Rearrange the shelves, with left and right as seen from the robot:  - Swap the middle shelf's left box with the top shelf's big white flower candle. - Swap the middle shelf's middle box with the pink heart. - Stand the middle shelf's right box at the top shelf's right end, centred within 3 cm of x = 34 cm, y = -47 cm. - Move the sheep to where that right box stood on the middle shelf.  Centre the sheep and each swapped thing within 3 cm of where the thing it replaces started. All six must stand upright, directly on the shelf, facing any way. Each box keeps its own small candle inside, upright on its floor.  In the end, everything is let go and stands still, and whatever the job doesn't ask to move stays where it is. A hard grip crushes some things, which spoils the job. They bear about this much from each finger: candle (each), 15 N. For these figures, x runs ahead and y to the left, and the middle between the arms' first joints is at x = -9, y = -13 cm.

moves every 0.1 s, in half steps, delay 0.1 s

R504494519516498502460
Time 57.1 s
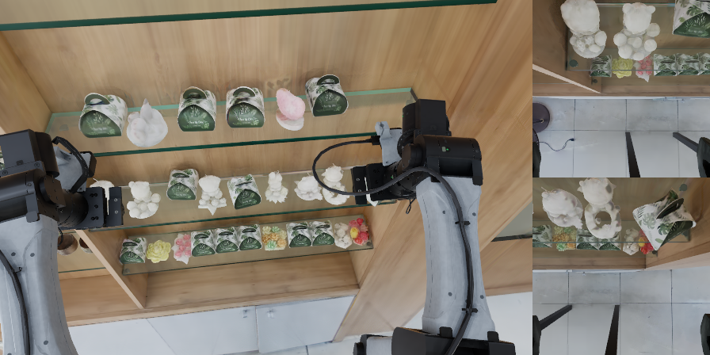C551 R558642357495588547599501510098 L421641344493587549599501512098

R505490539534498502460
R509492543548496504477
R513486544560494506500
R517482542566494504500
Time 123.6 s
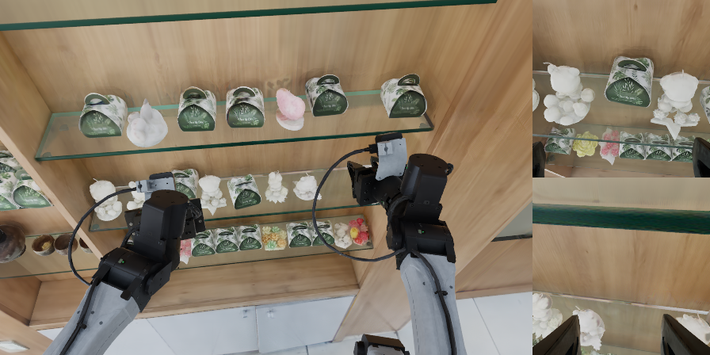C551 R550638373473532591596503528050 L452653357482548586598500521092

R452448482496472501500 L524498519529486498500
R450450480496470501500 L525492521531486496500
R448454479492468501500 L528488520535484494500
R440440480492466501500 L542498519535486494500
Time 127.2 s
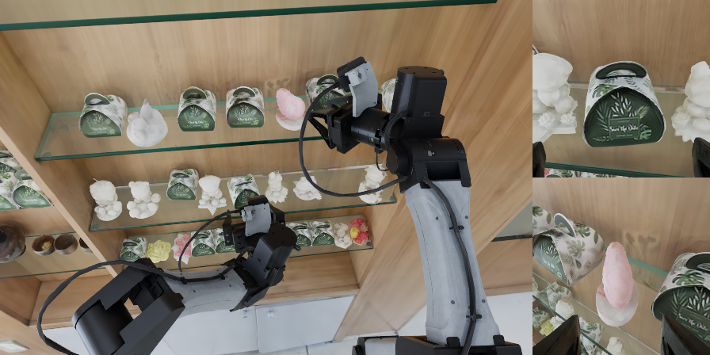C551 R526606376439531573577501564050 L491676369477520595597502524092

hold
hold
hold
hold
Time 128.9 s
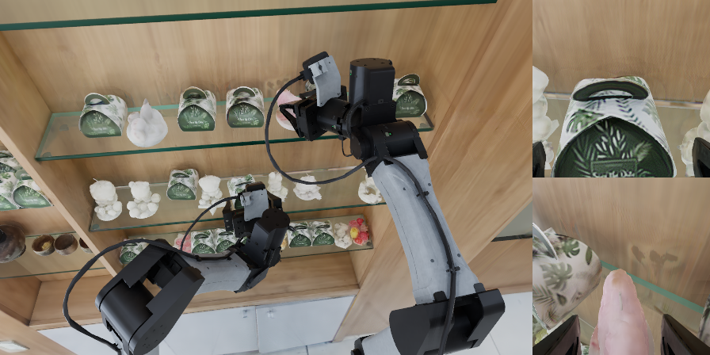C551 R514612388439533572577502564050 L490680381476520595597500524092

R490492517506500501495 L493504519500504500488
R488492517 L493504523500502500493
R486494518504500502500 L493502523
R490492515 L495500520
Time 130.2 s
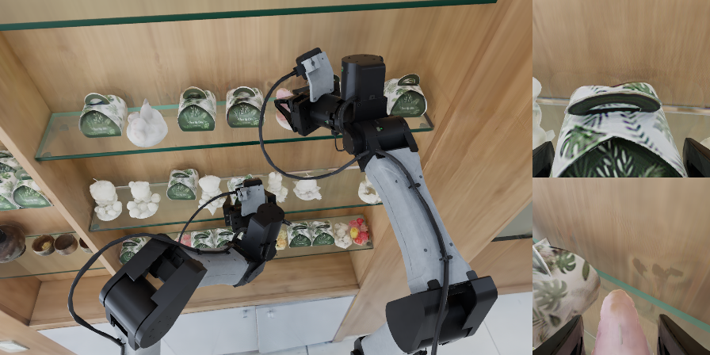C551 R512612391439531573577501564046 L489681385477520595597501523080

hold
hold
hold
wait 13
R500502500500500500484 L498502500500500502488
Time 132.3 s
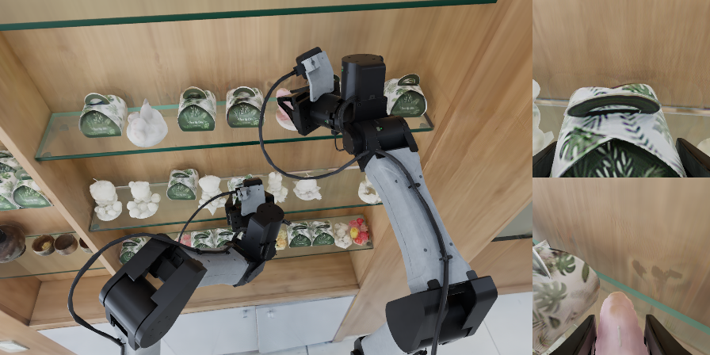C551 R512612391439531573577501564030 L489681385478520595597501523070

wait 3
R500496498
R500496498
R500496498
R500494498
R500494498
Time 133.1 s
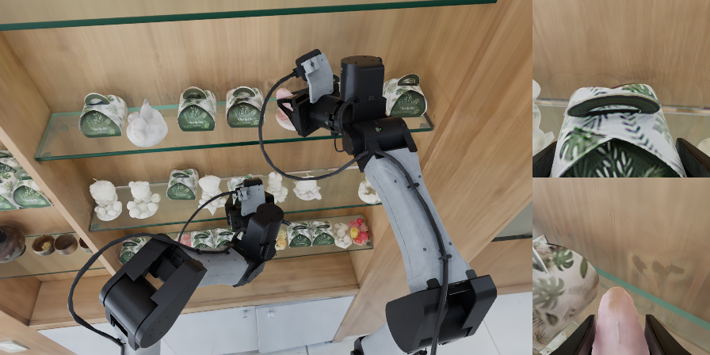C551 R512613392439532572577501564030 L489681385478520595597501523070

R500494498
R500494498
R500494498
R500494498
R500496498
R500496498
R500496498
R500496498
hold
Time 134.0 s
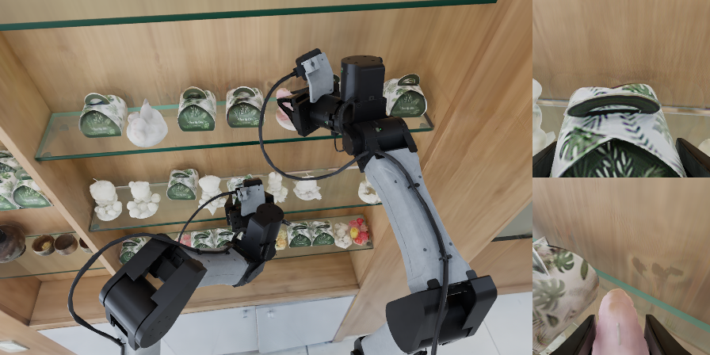C551 R512612391439532573577501564030 L488681385477520595597501523070

hold
hold
R500500500500500500506
R500500500500500500506
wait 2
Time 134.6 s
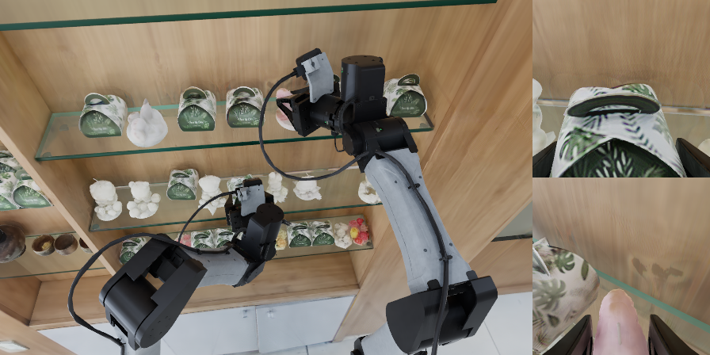C551 R512612391439531573577501564035 L488681385477520595597501523070

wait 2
R500500500500500500493
R500500500500500500493
R500500500500500500495
hold
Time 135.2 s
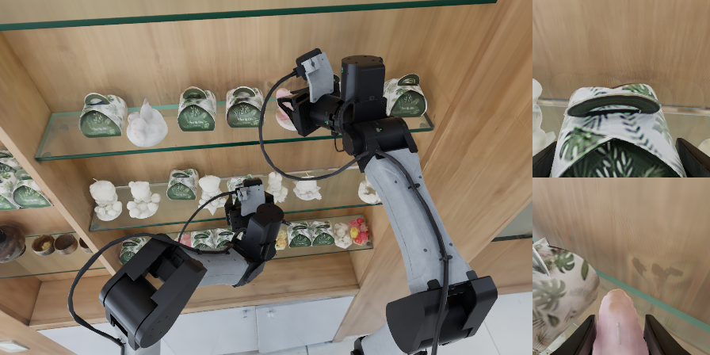C551 R512612391439531573577501564029 L488681385477520595597501523070

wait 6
R501494496 L500494502
R501488492498500500500 L500488502
R502480488 L499480504
R502474484 L501472504
R500468486 L501466504
R500468486 L501460506
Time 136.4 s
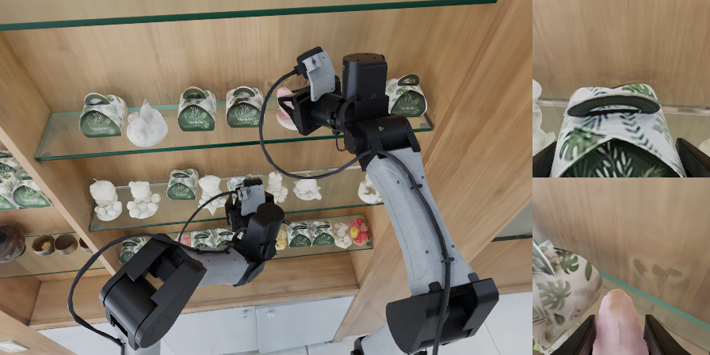C551 R512610390439532573577501564029 L488681385477520595597502523070

R499476490 L501460504
R499488496 L501460504
L499462504505500495500
L501462504505500495500
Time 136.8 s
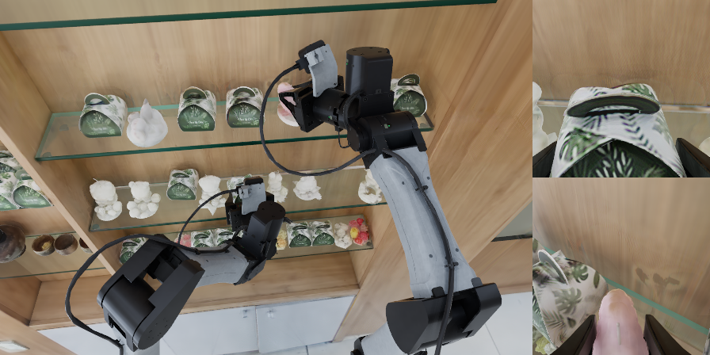C551 R512607388439532573577501564029 L488681385477522595597504523070

R498498502 L501462506507500495500
R498496502 L501462506507500495500
R498496504 L501462506507500493500
R498500504 L501464506507500493500
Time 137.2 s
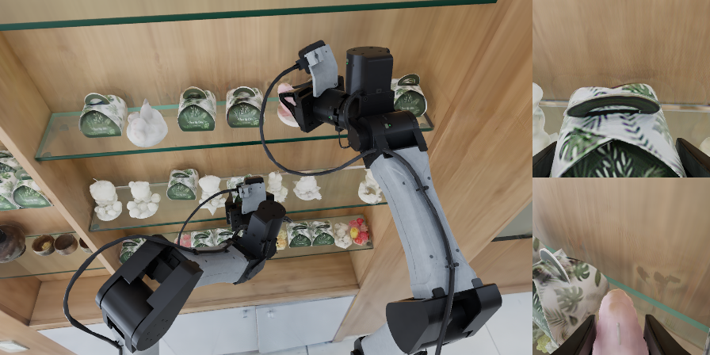C551 R512606388439531573577501564029 L488679385476522595597505523070

R497506506 L501472506507500493500
R497510506 L503486504505500495500
R499508506 L502500502
R500504502
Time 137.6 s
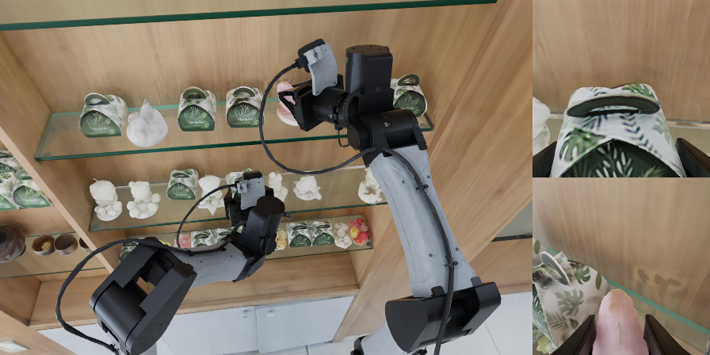C551 R512607389439532572577501564029 L488676385476520595597502524070

hold
hold
L502504500
L502504500
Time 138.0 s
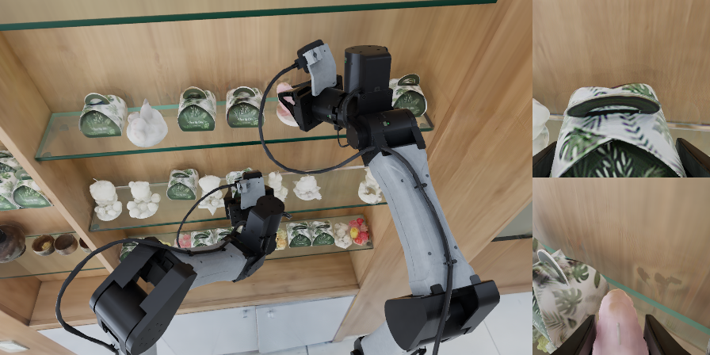C551 R512607389439532572577501564029 L488675386477520595597501524070

L502506500
L502506500
L502506500
L502506500
L502506500
L500506500
L502506500
L500506500
L500506500
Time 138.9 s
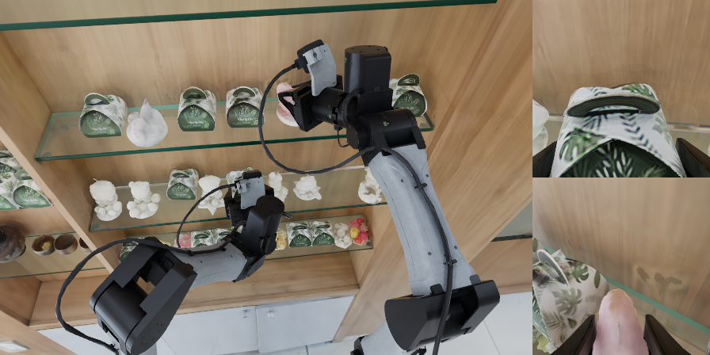C551 R512607389439532572577501564029 L488675386477520595597501523070

hold
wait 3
R504498482 L493494475499498504500
R509496465 L488488452497496506500
R513494445 L481480425497494506500
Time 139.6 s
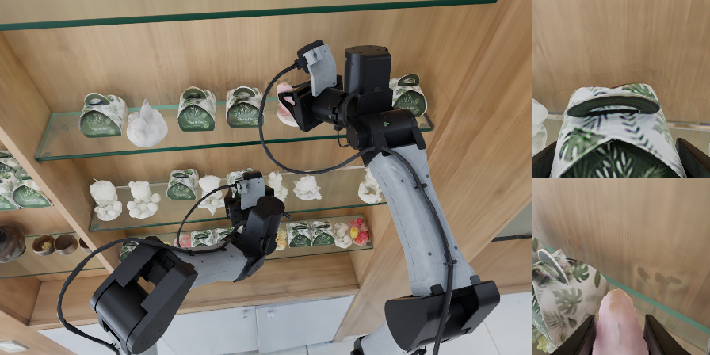C551 R512607388439532572577501564029 L488676385477521595597502523070

R516490436 L480464407499492506500
R517494432 L480456401501492504500
R519502434 L478460402501492504500
R520508438494502497500 L476470402499494506500
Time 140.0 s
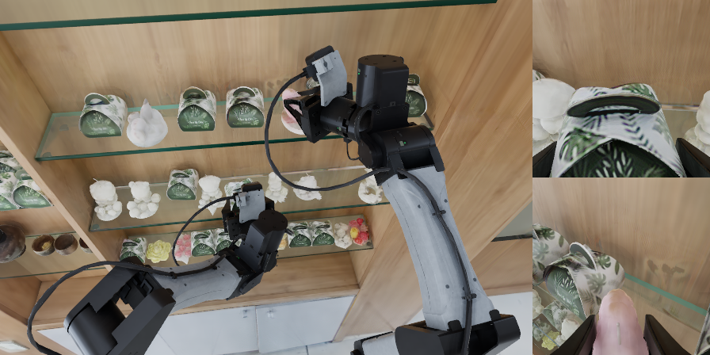C551 R514603378439529574577499564029 L488671373477520595597502523070

R522512442494502497500 L476476404497494508500
R534526458498512498500 L478460417495500505500
R546540472502522498500 L479444431495504505500
R537538491502520498500 L476456453495502505500
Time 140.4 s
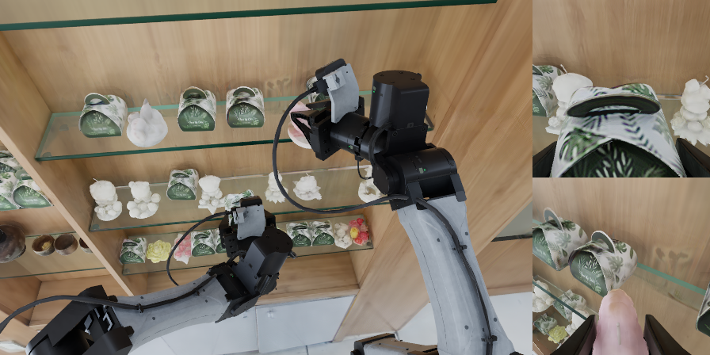C551 R518604367441529575578499562029 L488663359481521596598501519070

R539542509504524501500 L480446471497504506500
R542548521508528503500 L488434486497506508500
R548568522506532503500 L491416491497510506500
R544570520506532503500 L497402494499510504500
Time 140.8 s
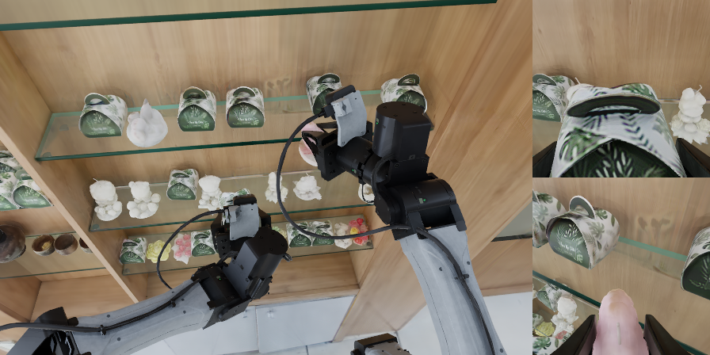C551 R523615366450530581585499553029 L487654357484521596599501516070

R538560517510530503500 L501404494497510506500
R534560514510528503500 L501412496497508510500
R527536513510520503500 L497444494495506511500
R521536513510520503500 L495444493494506513500
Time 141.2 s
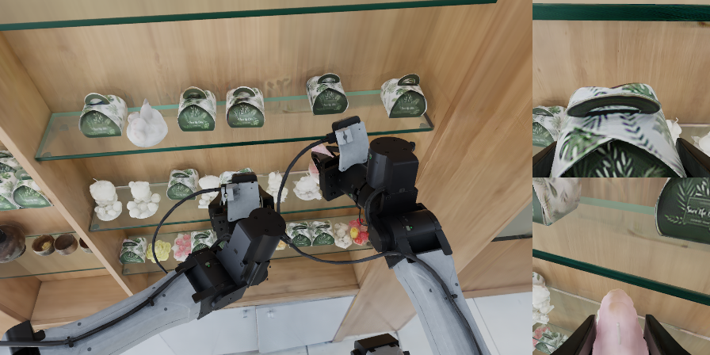C551 R529628367461530587591499541029 L489638357489520597599498512070

R519542512510520503500 L497438494494506513500
R521564509508524503500 L502416496497506510500
R519546510506520503500 L501438496497504508500
R511540509506520503500 L510450497496502512500
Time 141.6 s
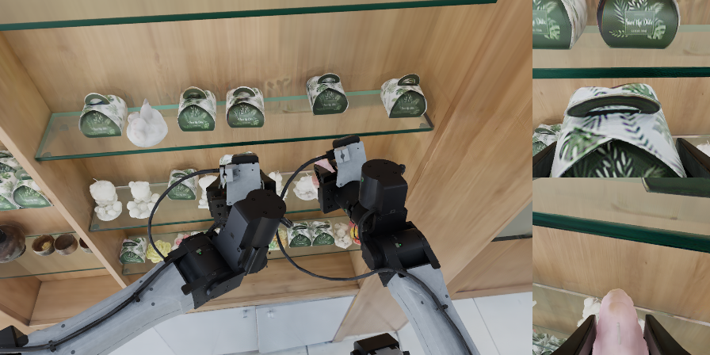C551 R531637367467529590594498535029 L490627357491519598600498510070

R503538510508520503500 L520458499494500515500
R497556506508522503500 L532440500496500514500
R505542507506520503500 L519452494496498512500
R493528507506518503500 L525458491499496510500
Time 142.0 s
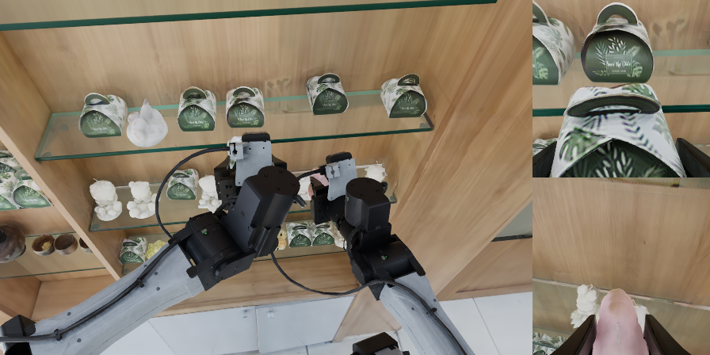C551 R529649367474530592596498528029 L496616359492520598600500508070

R475514505509516505500 L535464492499494510500
R455526502507512505500 L555460497499494510500
R473530505503512504500 L537472495499494508500
R470530512501512504500 L532478500499492506500
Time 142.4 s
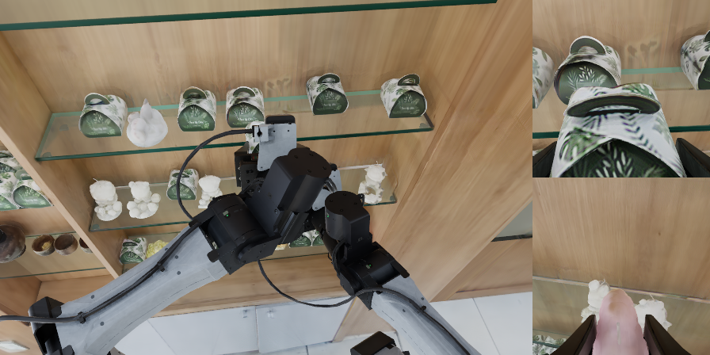C551 R521652366475528593596498527029 L506610360492520598600501508070

R456522516501510504500 L532478504499492504500
R429524515501504504500 L551470511500492502500
R452520514501504504500 L536484503499494504500
R460514525503506506500 L521494511499496504500
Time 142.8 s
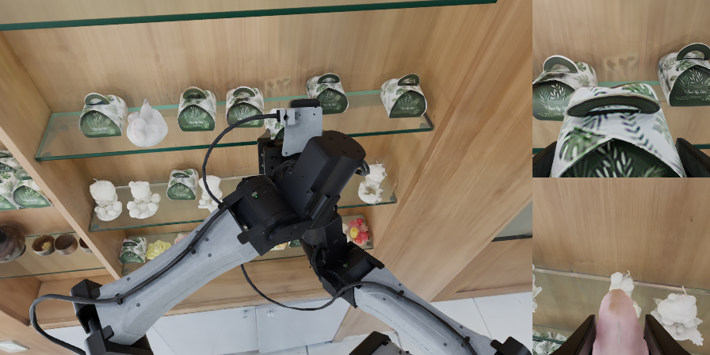C551 R511658366474530592596498528029 L515605363492520598600499509070

R459512537505504507500 L508500519499496504500
R453518538 L507492525502498500500
R446518545501500504500 L503496537
R447504554505502507500 L496504548502500500500
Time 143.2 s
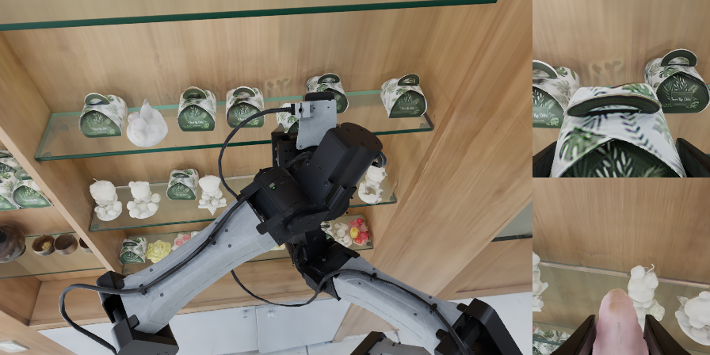C551 R505665371474532591596498528029 L517606367491520598600499510070

R462488546507502507500 L495500536
R459494549507502507500 L497502538
R455502553507502505500 L499508540499502504500
R443512565505502505500 L499518554499502506500
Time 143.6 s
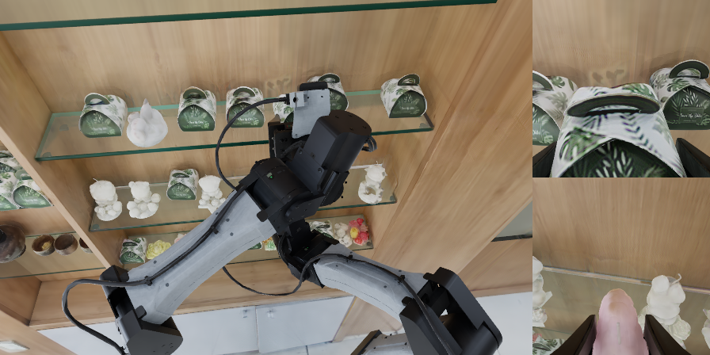C551 R499666377474532591596499528029 L516606372491519598599496510070

R445518564 L497520556499502506500
R460506547505502505500 L501512540
R465500538507502505500 L500506528
R470500532507502505500 L501508522502502502500
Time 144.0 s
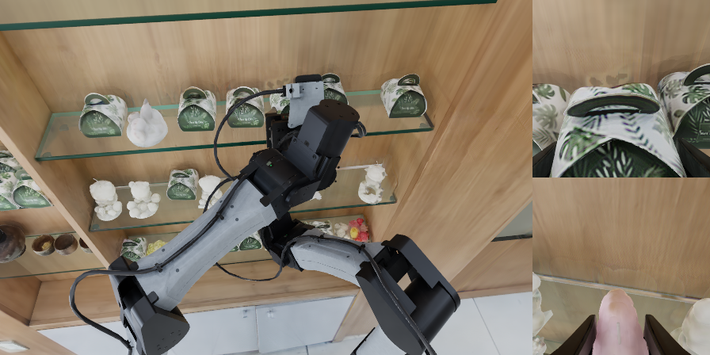C551 R492671385474532591596499528029 L515609381490519598599497511070

R472506533505502505500 L501516524
R476512529 L501522522
R485504522 L502522516499500506500
R490504515 L501524508497500508500
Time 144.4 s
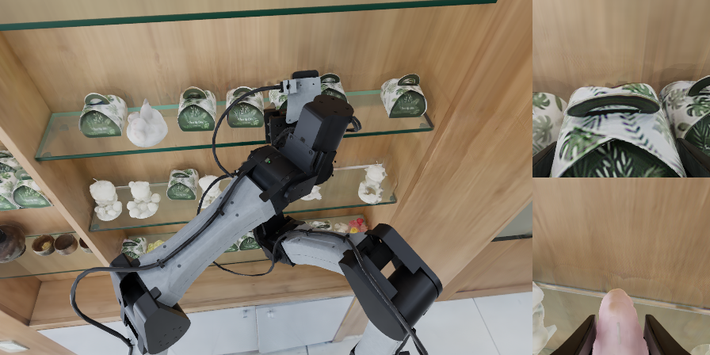C551 R488674389473532591596499529029 L514610384490518598599497511070

R493506509502504502500 L501522504497500508500
R495512509 L498524502497500508500
R497520508500504498500 L498524500497500508500
R497522508 L496526499497500508500
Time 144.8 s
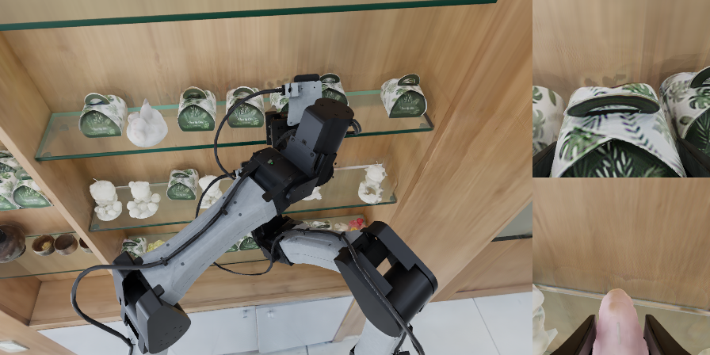C551 R488674389473531591596500528029 L515613385490519598599498511070

R499522506498502498500 L492512497
R499520504 L491502495
R499516504 L489500495
R499516504 L489500493
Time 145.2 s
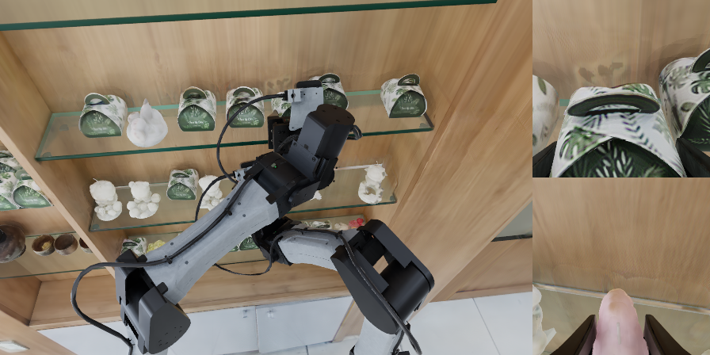C551 R488675389473531591596500528029 L516615385489519598599499511070

R499516504 L489500493
R499516504 L489500493
R499516504 L489500493
R500514502 L489500493
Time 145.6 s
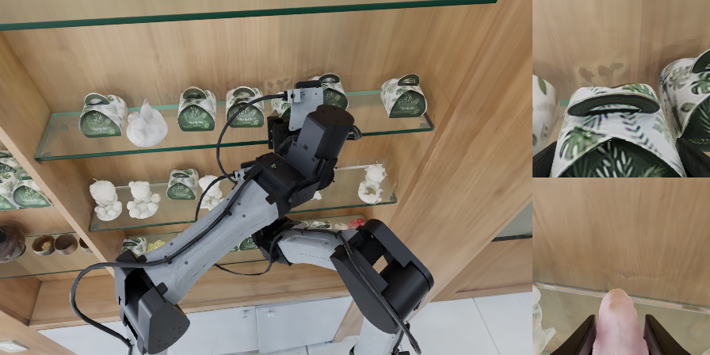C551 R487676390473532591596499528029 L515615385489519598599499511070

R500506502 L491500495
L492500497
L494498497
hold
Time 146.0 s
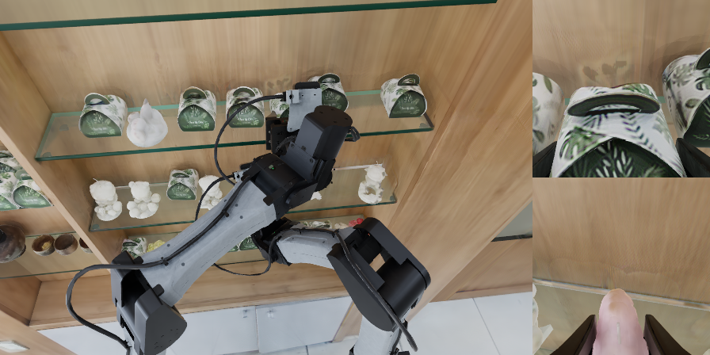C551 R487677390474532591596499528029 L515616384489520597599501511070

hold
hold
hold
hold
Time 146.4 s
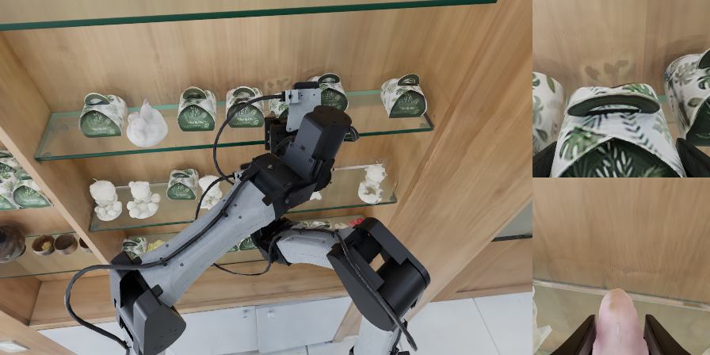C551 R488677390474532591596499527029 L514616384489520597599501511070

R500500500500500500524 L500500500500500500518
R500500500500500500524 L500498500500500500518
R500502500500500500514 L500498500500500500511
L502496500
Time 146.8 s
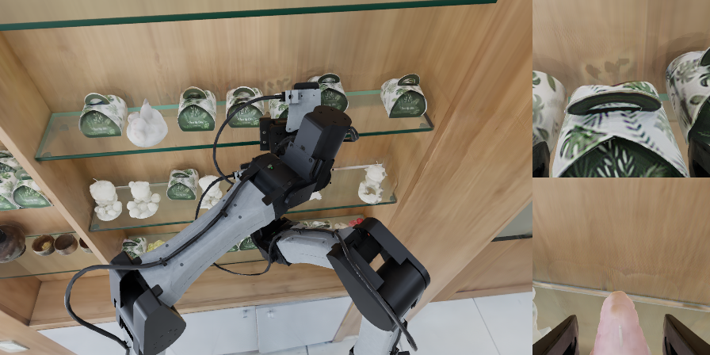C551 R488677390474531591596499527052 L514616384489521597599502511087

L502494500
R500504498 L502494500
R508500481498502498500 L502492488502498498500
R517496464 L499488476502496500500
R528490441499504496500 L499486458
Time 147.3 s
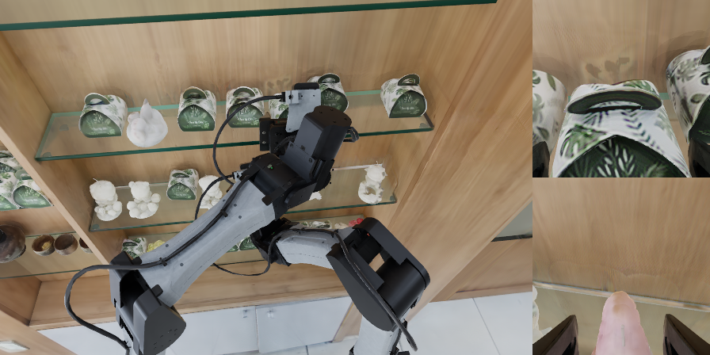C551 R487678389474532591596499527053 L514616384489521597599503511087

R540480424499506496500 L499482443
R541468417502510496500 L498484433498498500500
R539468412502514496500 L493492433496496501500
R536482424501514496500 L487502446494496503500
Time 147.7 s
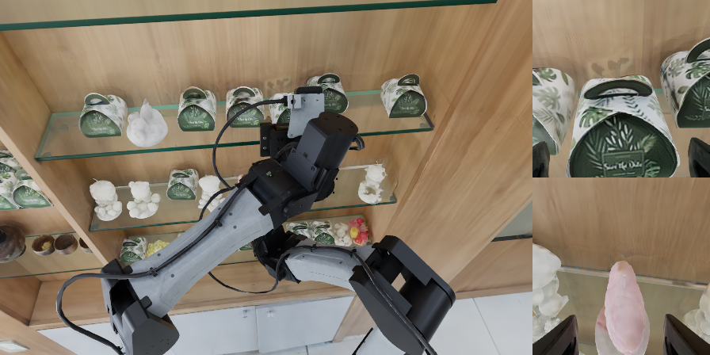C551 R490672376476529593597498526053 L514612375490521597599503510087

R510494437501520496534 L464510453486494502506
R487500448502524496534 L439516454478494501506
R486506464501520494518 L446514465480494501500
R472504484503522494500 L439510472480496495500
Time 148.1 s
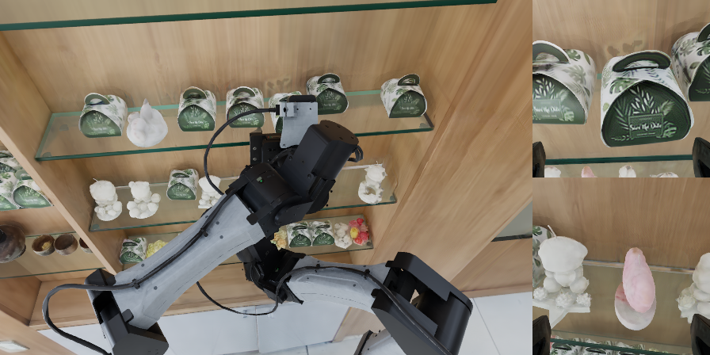C551 R485671365479527594598498522086 L508613369488528595599506511092

R460502495504524497500 L428512481477494493500
R446502497504524497500 L417518485475492493500
R437506490504520497500 L415516483473492492500
R440504492504522497500 L418516479473494490500
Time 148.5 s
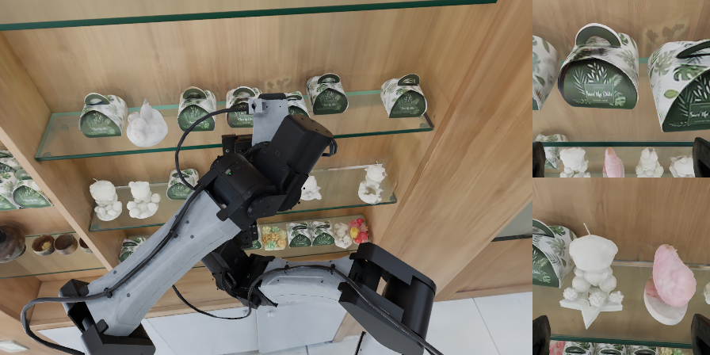C551 R476671365487525596599497515086 L497614367485537592599504514092

R442506495504522497500 L420516480473494490500
R440508494505522495500 L418516481475494491500
R442510497505520495500 L418514481475492491500
R444510499503518494500 L419512484477492491500
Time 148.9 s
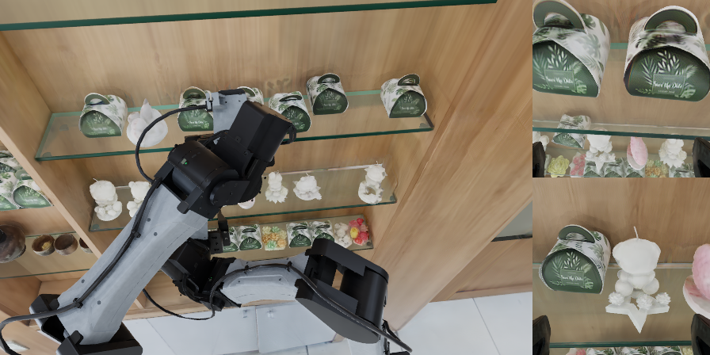C551 R462671364493522597600498507086 L483614365482548586598502519092

R455510508501514494500 L419510484481490493500
R463510517501512496500 L419512486485488494500
R471510522501510496500 L425510486487488494500
R484512516499508494500 L449512489490492497500
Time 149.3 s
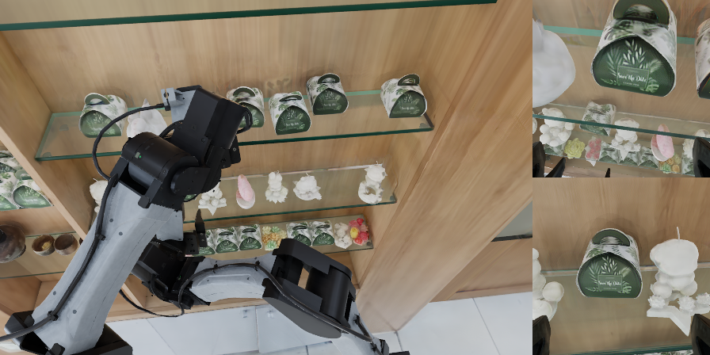C551 R450672365498520598600502502086 L466613363477555580596499528092

R497516522499506492500 L461516493492492501500
R507518525499506490500 L468520496492494503500
R509518527499506490500 L464520499494492503500
R506514529499504492500 L466516500494492503500
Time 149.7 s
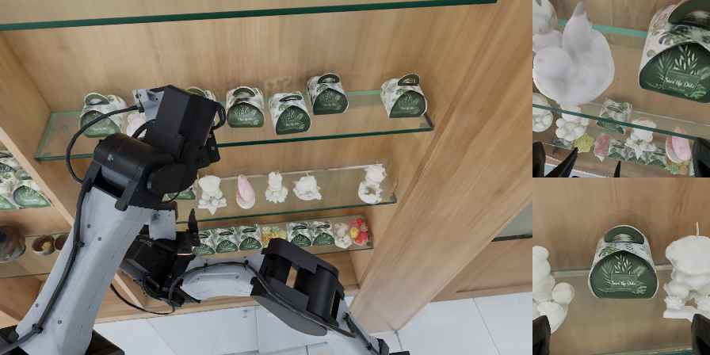C551 R448674367499520598600501501086 L458614362473557578594499533092

R509508527499504492500 L474512499496494503500
R507504523499504494500 L480508501498494502500
R503506521499502494500 L484510500496496501500
R502510518499500494500 L484512502496496501500
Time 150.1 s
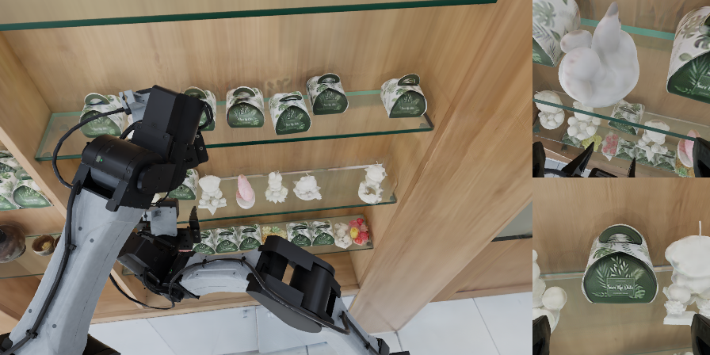C551 R448675369500520598600501499086 L454614362471557577593499536092

R504512519499500492500 L484512502496496501500
R503512521497500492500 L484512500496496503500
R504510517497500492500 L490510501
R502508512497500494500 L496510501
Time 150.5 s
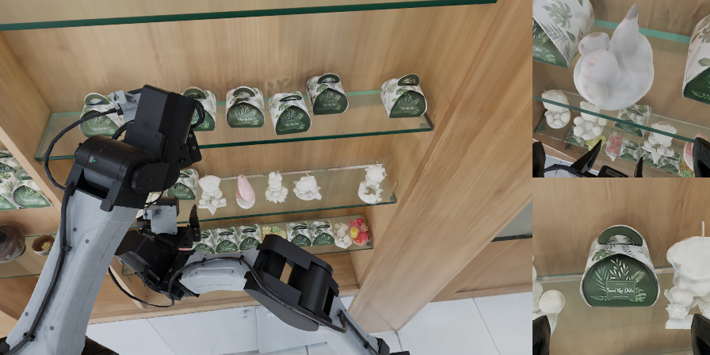C551 R448676371501519598600501499086 L451614361469557576592499538092

R501508510497498494500 L499512504
R501508508497498494500 L499512504
R501508508497498494500 L499512504
R503508508497500494500 L499510504
